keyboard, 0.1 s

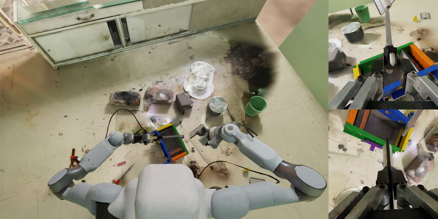R 234 1153 340, -41 87 26, -69 -49 54, 5. L -10 1210 327, 91 39 14, 9 15 -98, 19. Camera 1509, 2 91 41, 100 -2 0

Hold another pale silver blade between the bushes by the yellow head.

R> d3 f11 w8 k3 e1 x5 L> x19
